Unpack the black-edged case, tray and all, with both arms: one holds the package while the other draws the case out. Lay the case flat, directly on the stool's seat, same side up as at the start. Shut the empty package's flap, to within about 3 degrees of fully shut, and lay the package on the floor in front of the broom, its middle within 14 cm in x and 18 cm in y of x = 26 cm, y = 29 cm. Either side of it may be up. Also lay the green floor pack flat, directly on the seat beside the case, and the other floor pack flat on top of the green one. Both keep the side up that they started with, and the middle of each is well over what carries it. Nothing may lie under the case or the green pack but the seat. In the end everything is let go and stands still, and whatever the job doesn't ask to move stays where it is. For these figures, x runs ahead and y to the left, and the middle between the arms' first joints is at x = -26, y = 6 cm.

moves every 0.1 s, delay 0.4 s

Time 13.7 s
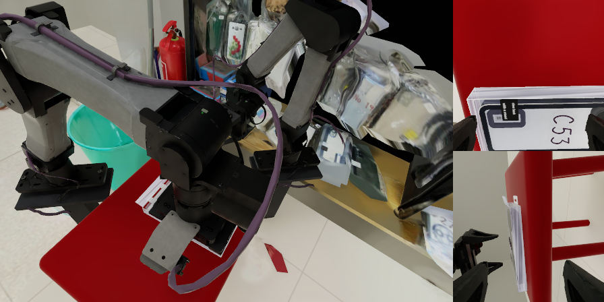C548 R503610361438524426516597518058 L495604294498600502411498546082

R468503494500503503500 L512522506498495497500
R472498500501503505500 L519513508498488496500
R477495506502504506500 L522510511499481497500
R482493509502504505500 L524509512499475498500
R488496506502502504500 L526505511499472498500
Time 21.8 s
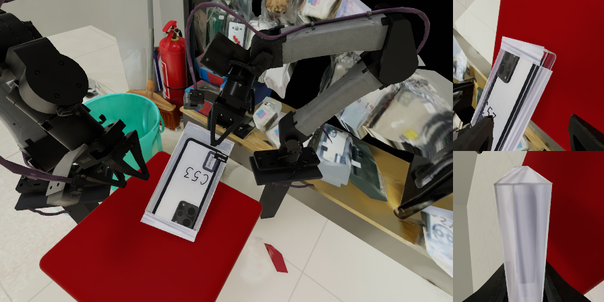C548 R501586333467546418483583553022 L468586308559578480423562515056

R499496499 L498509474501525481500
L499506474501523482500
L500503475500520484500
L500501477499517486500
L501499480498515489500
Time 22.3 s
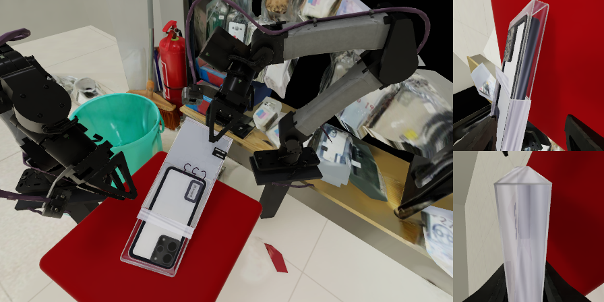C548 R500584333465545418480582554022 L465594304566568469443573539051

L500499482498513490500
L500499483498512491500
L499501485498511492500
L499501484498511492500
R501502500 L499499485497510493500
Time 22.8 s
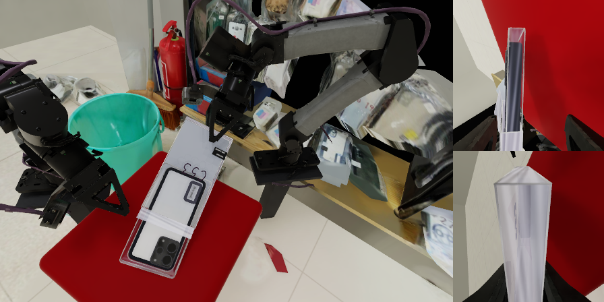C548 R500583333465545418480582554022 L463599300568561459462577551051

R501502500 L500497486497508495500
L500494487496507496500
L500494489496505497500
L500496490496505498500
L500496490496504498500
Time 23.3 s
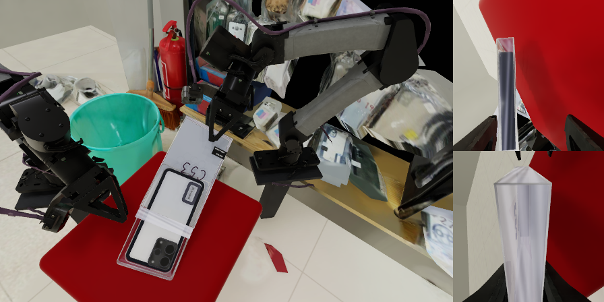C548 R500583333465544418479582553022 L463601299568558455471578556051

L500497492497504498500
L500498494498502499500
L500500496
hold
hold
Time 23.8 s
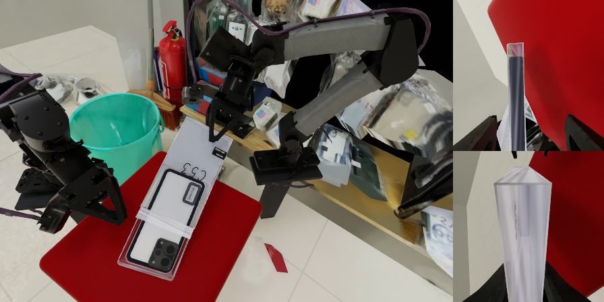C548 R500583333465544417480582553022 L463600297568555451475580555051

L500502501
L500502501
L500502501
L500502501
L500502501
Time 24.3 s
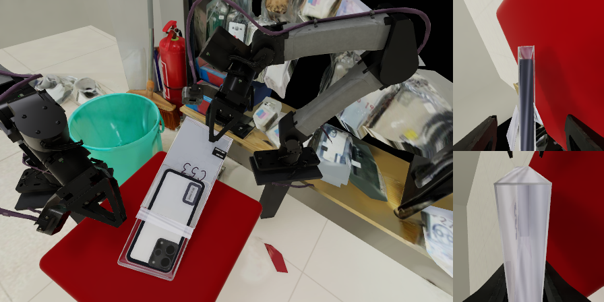C548 R500583333465544417480582553022 L463599295568552449478582554051

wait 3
L507506495
L514509490500501501500
L518509487
L518502486497501499500
L516495488496501497500
L515491490495500496500
L513490491496500496500
L512490492496500496494
L512491493497500496494
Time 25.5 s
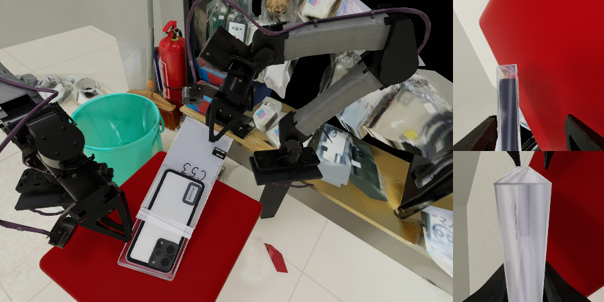C548 R500583333465544417480582553022 L466606292564558450473578557051

L512491493497500496488
L512493493497499497489
L510492495498499497488
L508493497498499498488
L506493499499499498488
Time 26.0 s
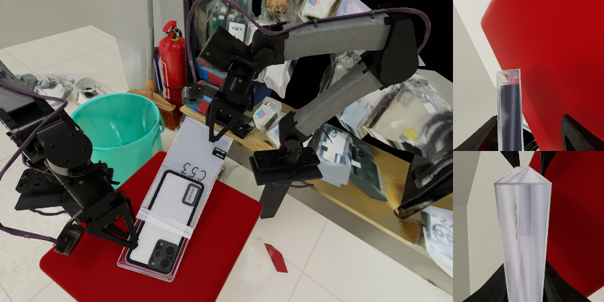C548 R500583333465544417480582553022 L469607289564557448475579556043

L505495501500498499488
L504497502501498500488
L504499503501498501490
L503500503502498501492
L503500503502498501495
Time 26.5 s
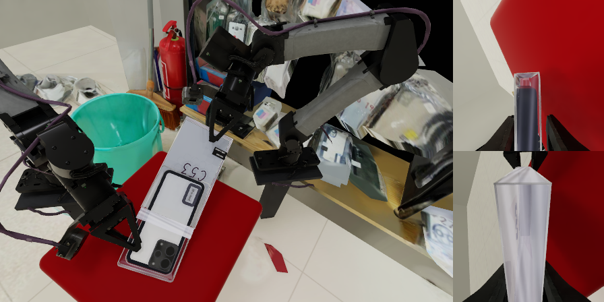C548 R500583333465544417480583553022 L471606287565553446478582553020

L502500503501498501495
L501500503501499501504
L501501503
L501501502
hold
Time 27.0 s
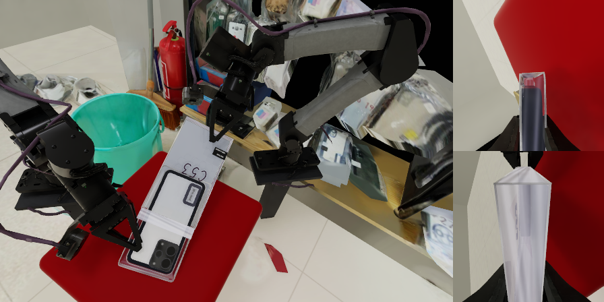C548 R500583333465544417480583553022 L472605287565553445478582553015

hold
R501498504499502501500 L494499499499502500500
R503496508497505501500 L489498497497505500500
R506494512495508501500 L482496495494508500500
R509492515493510500500 L476495493492511501500
R511492516492512499500 L468496489491515501500
R513493516491514498500 L462499483490520503500
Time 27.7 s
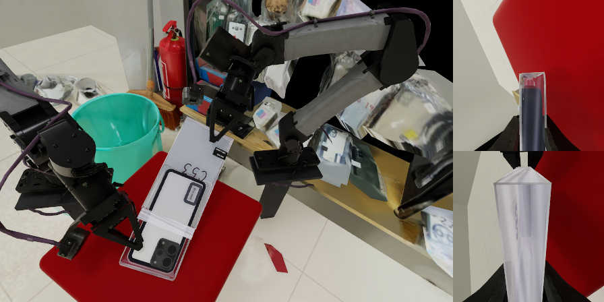C548 R501583333465544417480583552022 L472605287565554446477581553015

R516495513490513497500 L461499481489521503500
R516497509489511496500 L465497481489520502500
R514498507490509496500 L469496484489517502500
R510499503492505496500 L476496486491514501500
R510499501493504496500 L478496488492513501500
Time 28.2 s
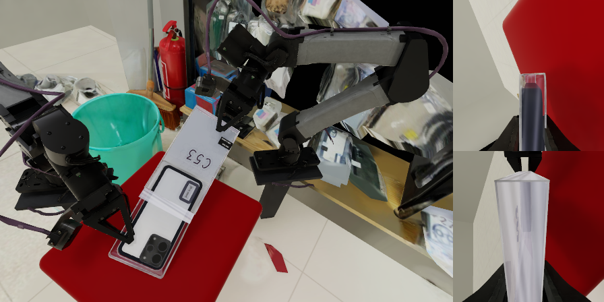C548 R504581339452536420482585550022 L467602288562550440480585550015

R510499501493504496500 L479497488493512501500
R511499501493505496500 L478497489492511500500
R511500501492505496500 L479496490492511500500
R511501501492505496500 L479496490492512500500
R511501500492504496500 L481495491492511500500
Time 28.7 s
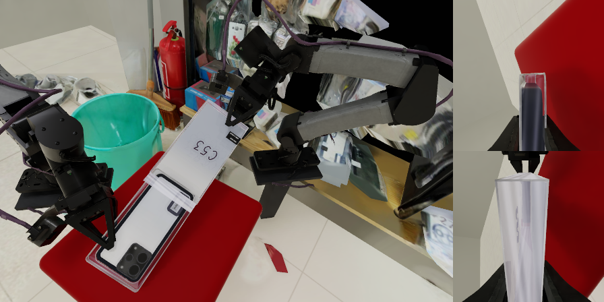C548 R508580342444531423486588545022 L461601285553546429484588546015

R508501499494502496500 L484495491493509500500
R506501498495500496500 L487495493494507499500
R505501497496500497500 L490496494495506499500
R503501498497500497500 L490496494495506499500
R503501498497500498500 L491496494495505499500
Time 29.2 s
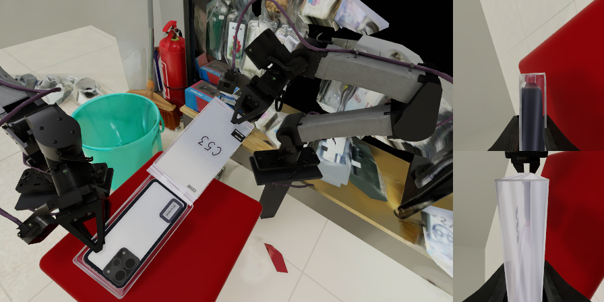C548 R511579343438527426488590542022 L457601284548544424486589543015

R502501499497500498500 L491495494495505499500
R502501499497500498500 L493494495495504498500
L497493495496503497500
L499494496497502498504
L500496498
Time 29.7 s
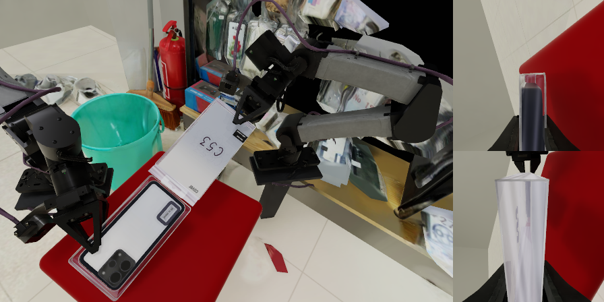C548 R512580343439526425489591541022 L455602284545544422486589543015

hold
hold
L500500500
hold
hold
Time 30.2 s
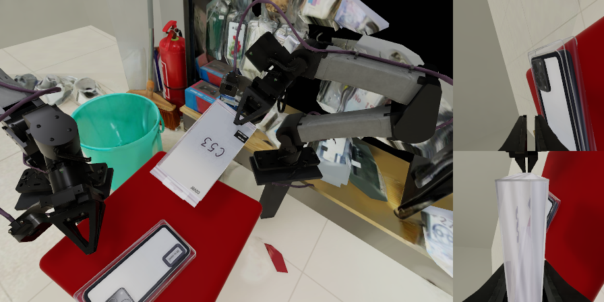C548 R513580343439525425491592539022 L454600283544540419489591539006

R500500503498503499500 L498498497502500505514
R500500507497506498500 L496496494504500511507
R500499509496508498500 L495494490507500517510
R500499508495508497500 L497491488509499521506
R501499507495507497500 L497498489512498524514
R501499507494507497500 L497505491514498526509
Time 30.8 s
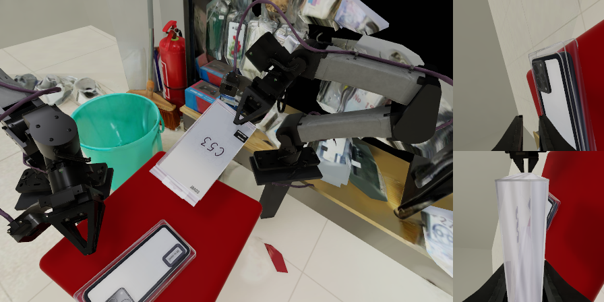C548 R512580343438525426492592538022 L453600282542540419488591539014

R501499508494508497500 L496508491515497527513
R501499508494508497500 L496508491515497527509
R501499507495508497500 L495508490515498527514
R501499507494508497500 L495507490515498527509
R501499507494508497500 L493508489515498527513
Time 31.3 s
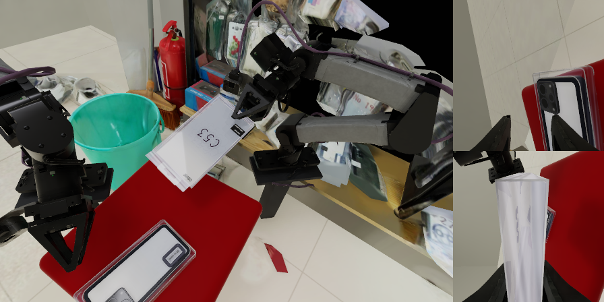C548 R512580348430523433500594533022 L453595275529555422468583547032

R501499508494508497500 L490508488515499528509
R501499508494507497500 L488508488515499529514
R501499507494507497500 L488508489515500529510
R501498507494507497500 L488510490514500529514
R501498507495507497500 L487511491514500530509
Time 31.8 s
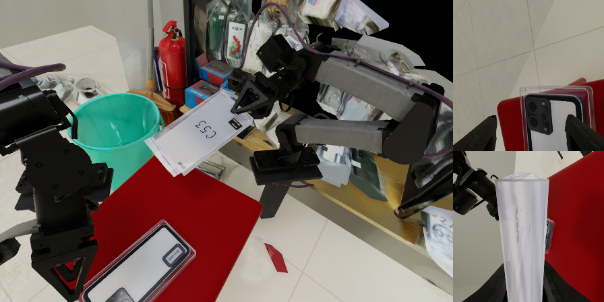C548 R511580352423522440507596527022 L454597268512572432446562557053

R500498508495508497500 L487515492515500530500
R500497507495507497500 L487516494515500530500
R501497505496505498500 L485513499512501524500
R501497504497504499500 L485512504510501520500
R501497502497503499500 L486510507509501517500
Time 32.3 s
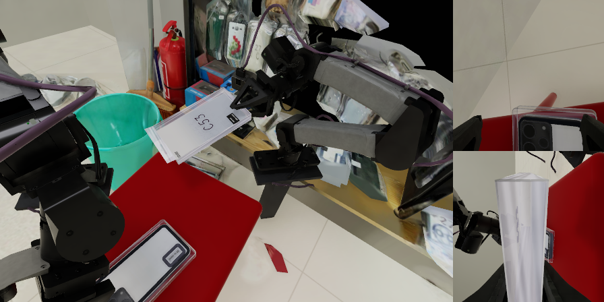C548 R511580356417521449513597519022 L456599260491581442431536562073

R500496501 L490509505508501516500
R500496501499502500500 L492510505507500515500
R500496502 L491510505507501514500
R500496502499502500500 L492509506507501514500
R500497502499502500500 L494508505507500513500
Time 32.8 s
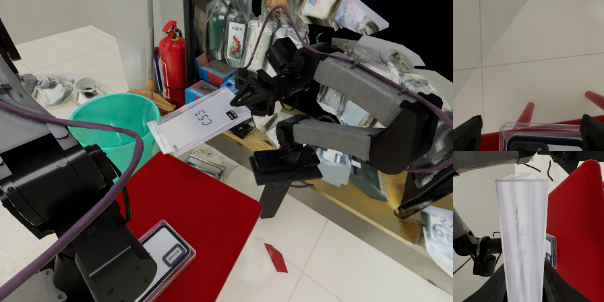C548 R511580358414521454517598513022 L456604257475583450426516565073

R500497501 L493506507506500512500
R500497500 L492503508505501510500
R500496500 L491501508504501509500
R500497499 L492501508504501508500
R500497499 L492501508504501508500
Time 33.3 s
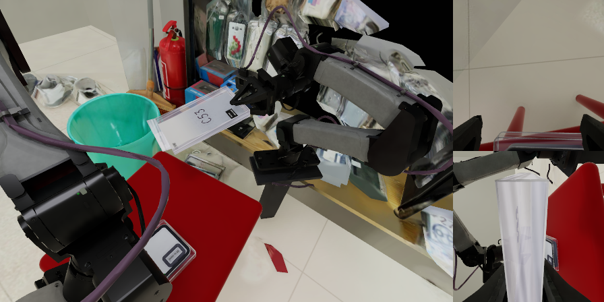C548 R511580359413521456518598511022 L456607256468583454425507565073

R500497500 L492501508504501508500
R500497500 L493501507504501507500
R500498500 L493501507503501505500
R499498500 L493501506502501504500
R499498501 L495500504
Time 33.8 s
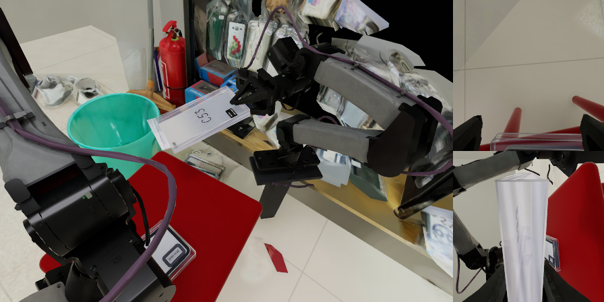C548 R511580359413521456519598509022 L456608256465582455424504565073

R500498500 L497500502
R500498501 L499501501
hold
hold
hold
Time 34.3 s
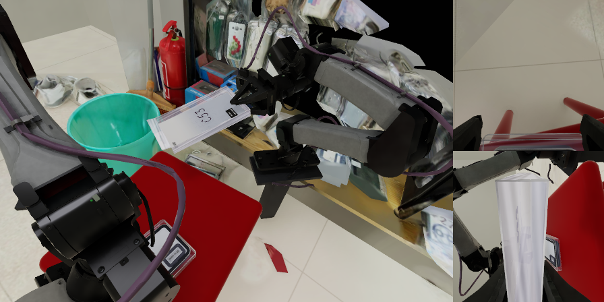C548 R511580359413521456519598508022 L454608257461581457425499566074

hold
hold
L500509499
L499516498
L499522499
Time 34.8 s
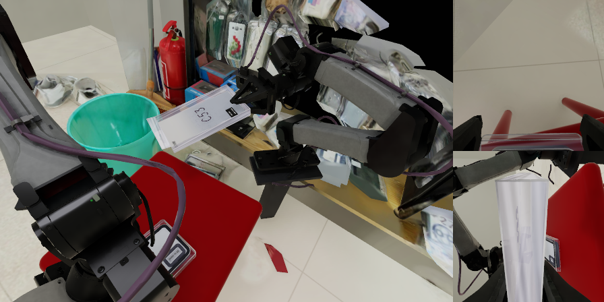C548 R511579359412521456518598510022 L454608258460581457425498566074

L500524500
L504519502501499498500
L508513504501500497500
L517508510503496494500
L524508515507492492500
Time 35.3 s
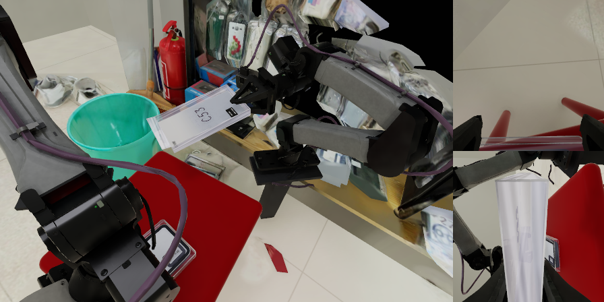C548 R511579359413521456518598511022 L453611258460581458425497566074

L531508521510489490500
L536507527514487488500
L542507534517484486500
L548507541520482484500
L538505535518486487500
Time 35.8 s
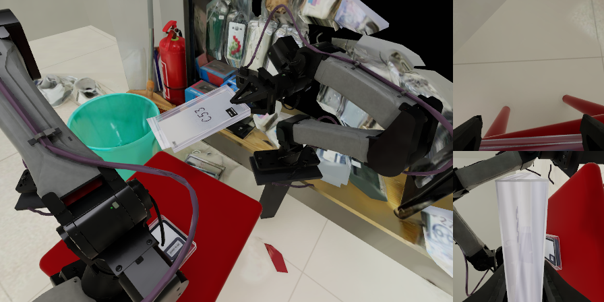C548 R511579359413521456518598510022 L456614260462582457423497563074

L534500533517486488500
L533500537519485488500
L528500535517486490500
L529500540518485491500
L530500545520484491500
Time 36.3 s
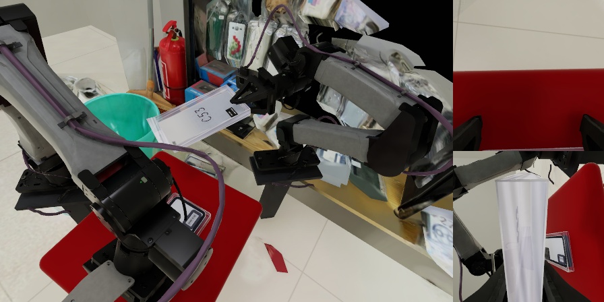C548 R511579359413521456518598510022 L468616269475590464414497550074

L525499541519486492500
L522500546520490492500
L516500546520494493500
L513499541517496494500
L511499541517498494500
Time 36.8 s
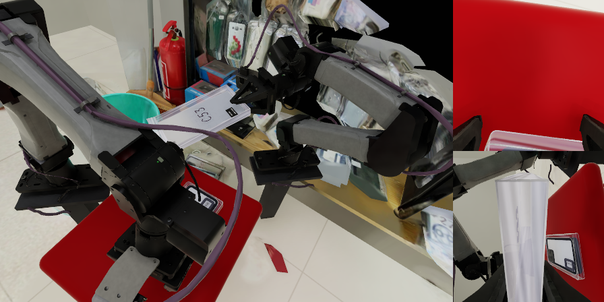C548 R511579359413521456518598510022 L478616279487596474407497536074

L510499540517499494500
L508499539516499495500
L507499537515499495500
L505499534514500496500
L503499529512500497500
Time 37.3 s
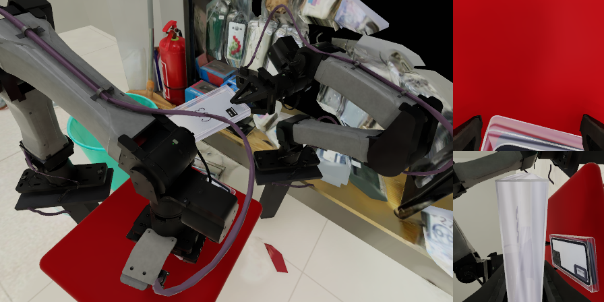C548 R511579359413521456518598510022 L484616290493599486405498530074

L502499526509500498500
L501498524508500498500
L501498523507500498500
L500498522507501498500
L499498518506501498500
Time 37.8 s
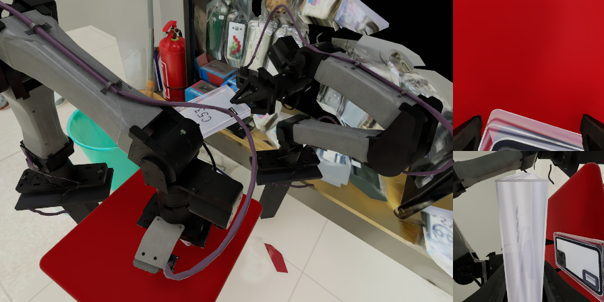C548 R511579359413521456518598510022 L487616297496600494404498529074

L497498515506501498500
L496498513506501499500
L496498513506500499500
L496498512506500499500
L496498512506500499500
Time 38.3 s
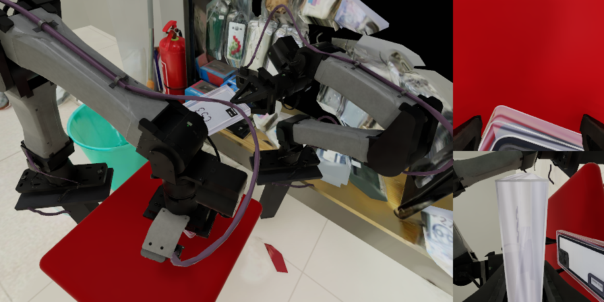C548 R511579359413521456518598510022 L488617301497600496404498529074

L496498511505500499500
L496498509504500499500
L498498506
L499498502
hold
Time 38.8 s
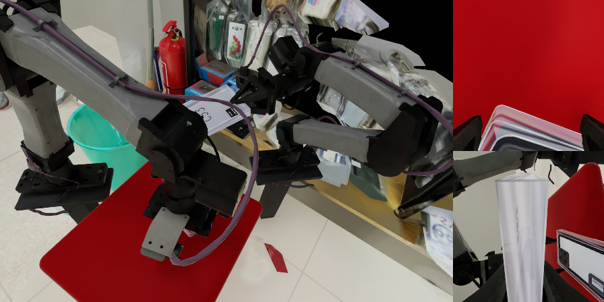C548 R511579359413521456518598510022 L488617303497600498404498529074

hold
L500499498
L501499498
L501499498
L501499498
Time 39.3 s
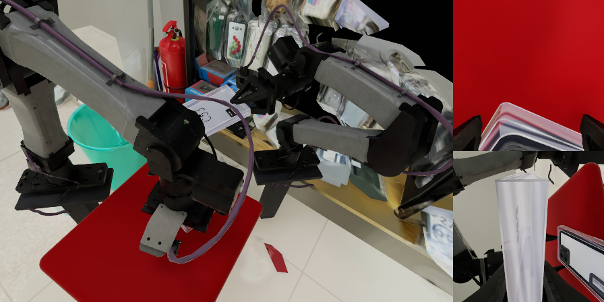C548 R511579359413521456518598510022 L487616305498600502404497529074

L501499499
L501499499
L501499499
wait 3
L500489496
L500478493
L494462503499499493494
L490448513497498486494
L482445523496497480491
L477452529497497479494
L479464532498497480490
L485469530499497479493
L489471528499498477491
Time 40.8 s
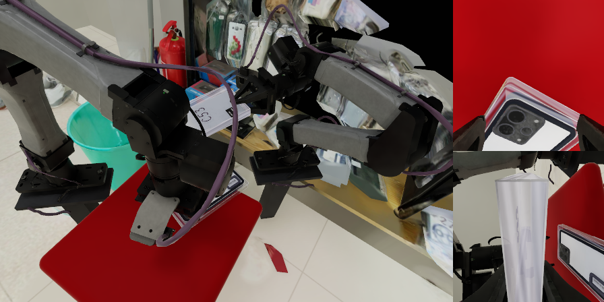C548 R511579359413521456518598510022 L485605307507600499405507529067

L491471527498499475494
L494471527498499474490
L497471526498499473493
L504473525499498473493
L508474525500499473500
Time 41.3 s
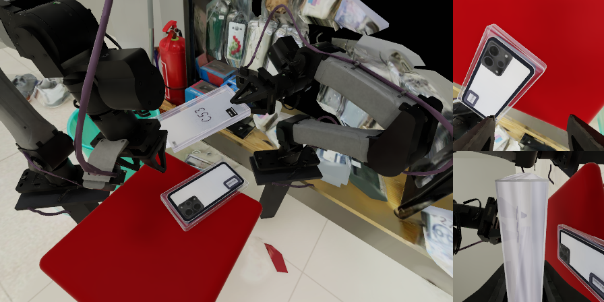C548 R511579359413521456518598510022 L471589320532595496408532523052

L516479520501499477500
L521482512500502481500
L524484504499504485500
L524486502499504486500
L523486500499504487500
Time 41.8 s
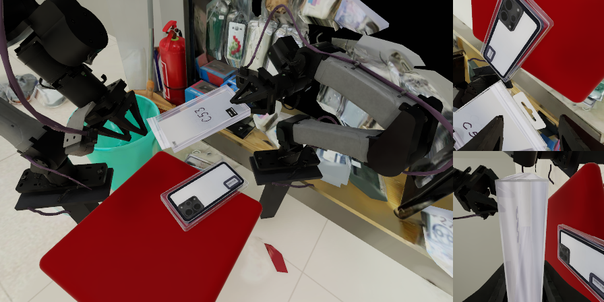C548 R511579359413521456518598510022 L464581334558581499420558517041

L522486501499503487500
L521483502499503487500
L520483501499503487500
L519484498499503489500
L517486496499503491500
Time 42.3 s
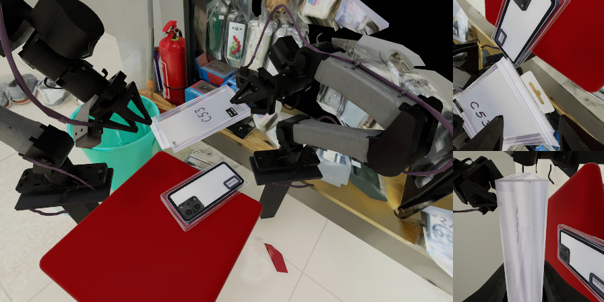C548 R511579359413521456518598510022 L466580338566575500426565517041

L516487496499503492500
L516488496499503492500
L515488496498503492500
L514489497499502493500
L511491498499501494500
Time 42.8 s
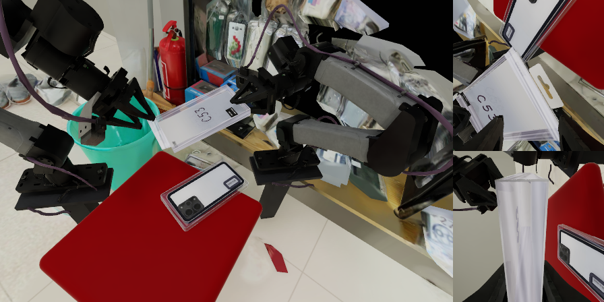C548 R511579359413521456518598510022 L467579340570572501429569517041

L507493499500501496500
L504496499
hold
hold
hold
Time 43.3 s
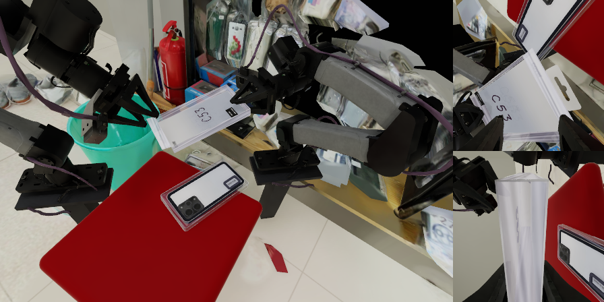C548 R511579359413521456518598510022 L470576339574567498434573518041

hold
L504509500499497499500
L508517499498495497500
L508523501499495498500
L507519503499495497500
L507506505500495496500
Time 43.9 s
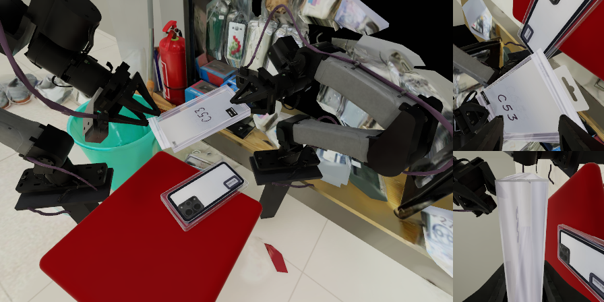C548 R511579359413521456518598510022 L471575339576565498436575518041

L507503506500495496500
L506503507500495496500
L504504506500496497500
L505504507500496498500
L506502507501496498500
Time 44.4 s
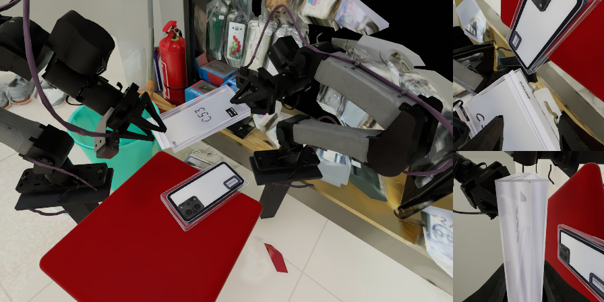C548 R511579359413521456518598510022 L473585338575566497435574516041

L505502507501496498500
L505501508501496499500
L506500509501496499500
L507498510501496499500
L508495509501497499500
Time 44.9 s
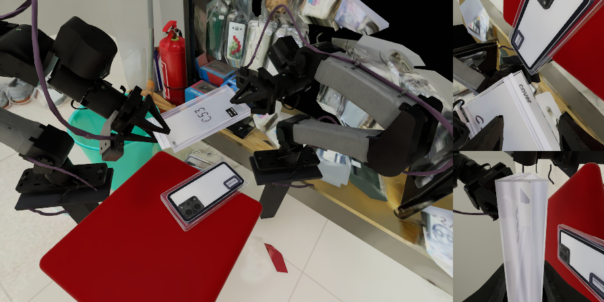C548 R511579359413521456518598510022 L475586338576564497437576516041

L506494507
L504493504
L503491502500499497500
L503490502500499497500
L503491502500499497500
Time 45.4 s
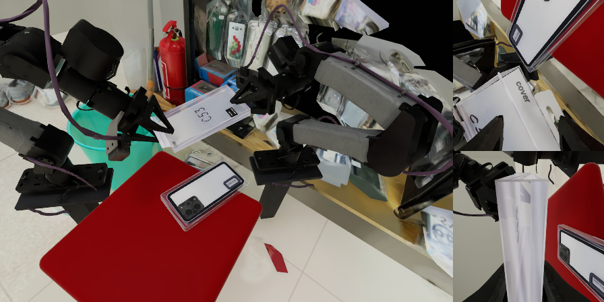C548 R511579359413521456518598510022 L476588340576565499435575514041

L503491502
L502491502
L502492501
L502493501
L501496500
